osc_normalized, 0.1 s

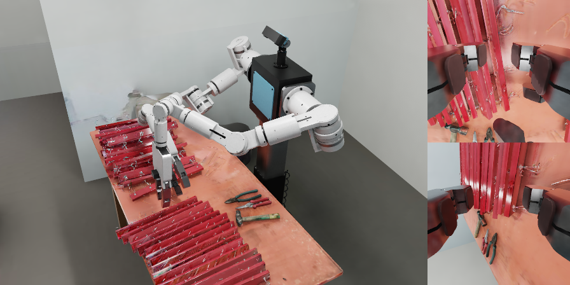R 542 139 94, -14 82 -56, 20 -53 -82, 95. L 646 184 90, 7 10 -99, 4 -99 -10, 53. Camera 871 1474 1298, -28 -78 -56, -94 34 0

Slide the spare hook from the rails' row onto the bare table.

[0.007, -0.008, -0.011, -0.005, 0.020, -0.019, -0.99, -0.008, 0.011, -0.003, 0.000, 0.003, 0.021, -0.18]
